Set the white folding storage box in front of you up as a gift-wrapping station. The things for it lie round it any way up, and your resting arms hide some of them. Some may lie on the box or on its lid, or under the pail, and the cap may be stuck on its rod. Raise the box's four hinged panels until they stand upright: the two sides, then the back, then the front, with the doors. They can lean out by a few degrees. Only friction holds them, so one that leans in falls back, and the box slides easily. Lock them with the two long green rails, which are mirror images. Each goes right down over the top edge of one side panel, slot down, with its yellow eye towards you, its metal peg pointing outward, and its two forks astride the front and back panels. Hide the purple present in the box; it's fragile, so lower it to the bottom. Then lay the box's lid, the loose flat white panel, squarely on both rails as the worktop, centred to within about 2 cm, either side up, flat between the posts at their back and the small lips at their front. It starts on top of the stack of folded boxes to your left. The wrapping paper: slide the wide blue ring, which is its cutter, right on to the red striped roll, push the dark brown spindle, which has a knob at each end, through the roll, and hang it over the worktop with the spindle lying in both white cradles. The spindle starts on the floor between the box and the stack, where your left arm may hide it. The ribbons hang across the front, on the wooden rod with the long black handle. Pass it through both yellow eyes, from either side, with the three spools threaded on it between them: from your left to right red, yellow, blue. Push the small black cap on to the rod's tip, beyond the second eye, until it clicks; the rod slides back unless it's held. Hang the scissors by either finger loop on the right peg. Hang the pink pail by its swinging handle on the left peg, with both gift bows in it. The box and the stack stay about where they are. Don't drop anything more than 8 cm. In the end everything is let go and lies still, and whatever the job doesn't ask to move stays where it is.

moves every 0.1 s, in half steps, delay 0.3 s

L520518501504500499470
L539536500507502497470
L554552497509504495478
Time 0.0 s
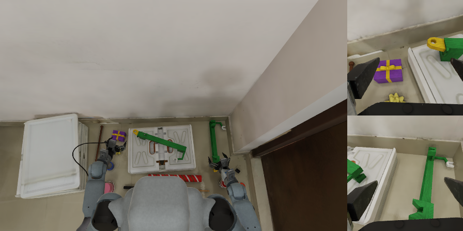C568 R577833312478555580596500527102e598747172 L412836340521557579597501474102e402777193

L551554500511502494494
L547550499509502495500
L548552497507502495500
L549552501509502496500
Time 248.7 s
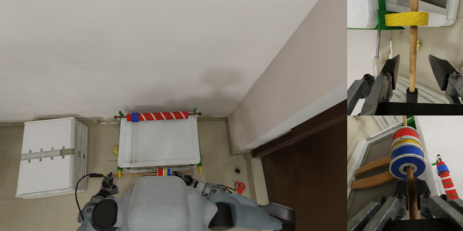C568 R506823280414518548499406534010e626743219 L408826275507570571505571430045e410717151

R520506501
R520506503
R518506502
R518506502498500501490
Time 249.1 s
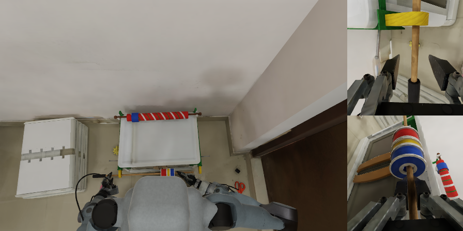C568 R511823281414518548499406533010e627741220 L408826275507570571505571430045e410717151

R518508502
R515506501
R509504501 Le491496504
R504504500 Le493496503
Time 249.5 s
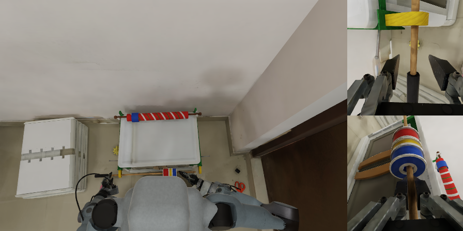C568 R514824281414518548499406534010e628739220 L408826275507570571505571430045e410717151

R503504501
R503504501
hold
R510502503
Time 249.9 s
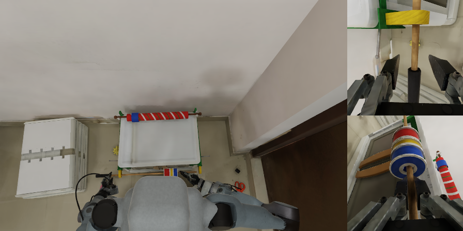C568 R515824281414518548499406534010e628739220 L408825276506570571504571430045e409717151

R519502506500498500490
R523502504
R523502504
R520502501
R520500501
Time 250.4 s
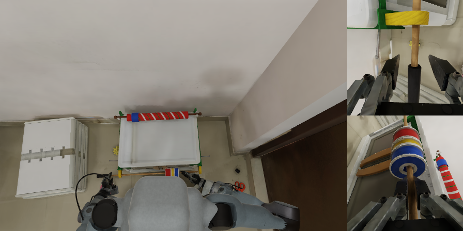C568 R518824281414518547499406534010e628738221 L408825275507570571504571430045e409717151

R519500499
R519500499
R523500500
R526500501
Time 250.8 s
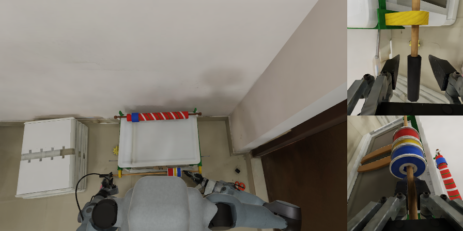C568 R521824282413518547499406534010e629736221 L408825275507570571504571430045e409717151

R523502500
R517502500
R515500501
R517500500
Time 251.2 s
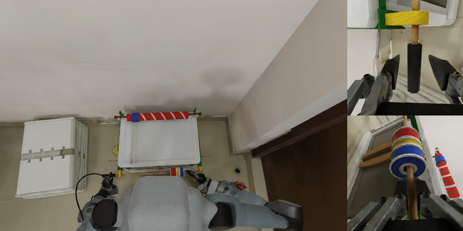C568 R526824282413518547499406534010e630734222 L408825275507570571504571430045e409717151

R517500500
R515500499
R510500498
R504500499
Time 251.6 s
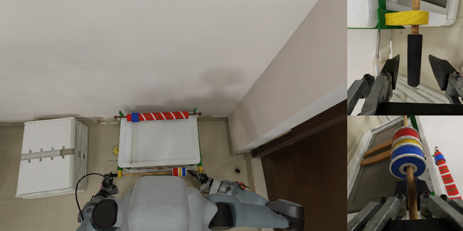C568 R529824282413518547499406534010e630733222 L408825275507570571504571430045e409717151

hold
hold
L499504503500500500489
L500506504500500500489
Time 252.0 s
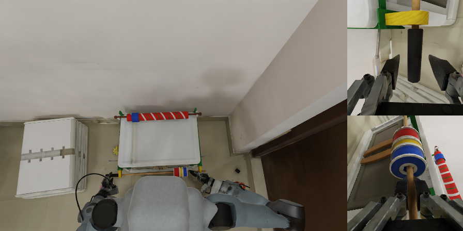C568 R531824282413518547499406534010e630732223 L408825275507570571504571430045e409717151

L500504504500500500460
L498504501498500501463
L497502499498500501475
L497502499501500502480
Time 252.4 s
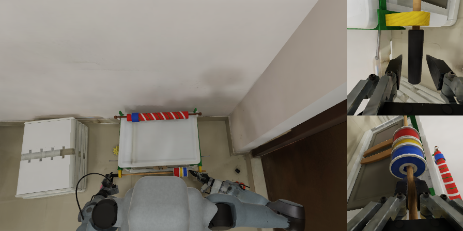C568 R531825282414518547499406534010e630732223 L408826276507570571504571430031e409718152

L497502499501500502480
L497502499498500501480
hold
hold
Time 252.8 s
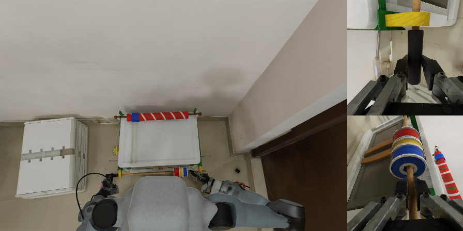C568 R531825282414518547499406534010e630732223 L409826276507570571504571430021e408718152

hold
hold
R500500500500500500524
R500500500500500500524
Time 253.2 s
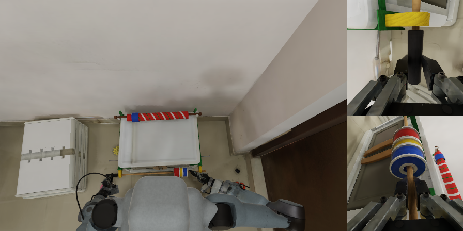C568 R531825282413518547499406534010e630732223 L409826276507570571504571430020e408718152

R500502500500500500520
R502502499500500500506
hold
hold
R502504499
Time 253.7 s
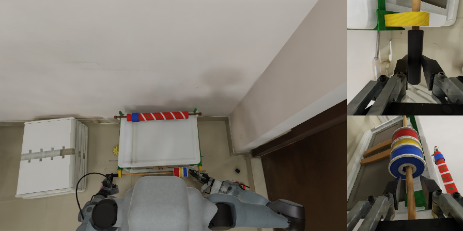C568 R530824282413517547500406534033e630732223 L408826276507570571504571430020e408718152

R502504499
R508498471
R514492441
R510498447
R524504457489508498513
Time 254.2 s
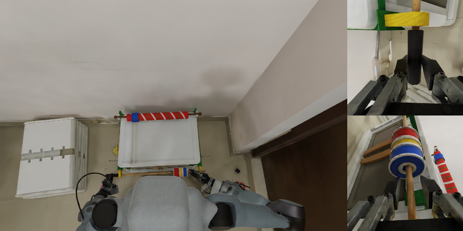C568 R531824282414517547500406533033e630731223 L408826276507570571504571429020e408718152

R543506456483516496513
R532508456486510497509
R530510472482514498500
R544514486475524497500
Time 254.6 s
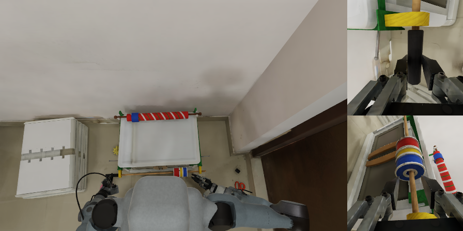C568 R536823273416520550501407537040e631726223 L408826276507570571504571429020e408718152

R551518476473524495500
R549518477473524497500
R551520481473524497500
R551520483473524497500
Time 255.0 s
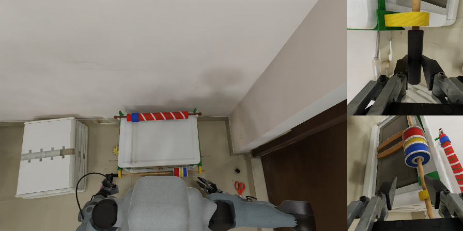C568 R545826269424529558505414550045e633720225 L408826276507570571504571429020e408718152

R556524485473524495500
R560528488471524496500
R559532497473520497500
R557536504478518498500
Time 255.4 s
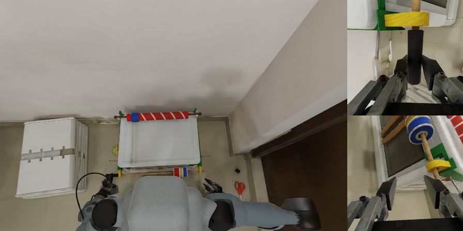C568 R555829267435541564513423562045e633714227 L408826276507570571504571429020e408718152

R549530505484514497500
R551532511484514497500
R557536515482516498500
R562538517483514496500
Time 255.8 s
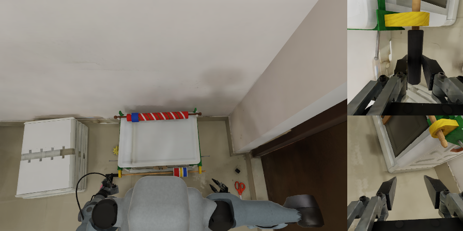C568 R568836267448555565524436573045e634710230 L408826276507570571504571429020e408718152

R562538517483514496500
R562538517482516498500
R562538517482516498500
R562538517483514496500
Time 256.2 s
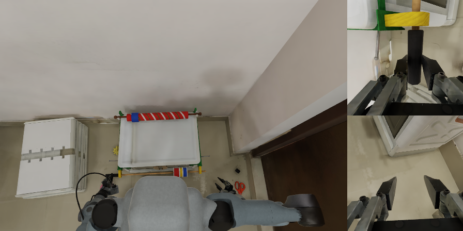C568 R580844269456564563532446578045e634709231 L408826276507570571504571429020e408718152

R563538519483514496500
R563536519482516498500
R563536519482516498500
R560538518483514496500
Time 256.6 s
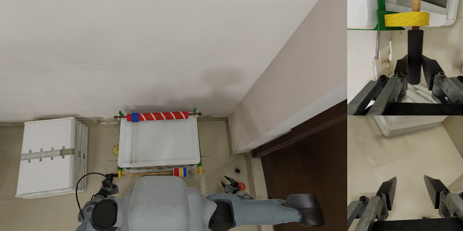C568 R592852273465573559541456580045e634709231 L408826276507570571504571429020e408718152

R560538518483514496500
R563538519482516498500
R563538521482516498500
R565538520483516496500
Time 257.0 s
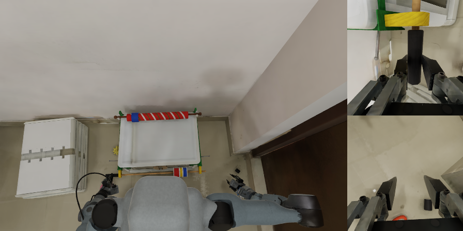C568 R605860276473581552550466580045e634710231 L408826276507570571504571429020e408718152

R565536520483516496500
R560534518484516497500
R554528518488514496500
R543524512490510497500
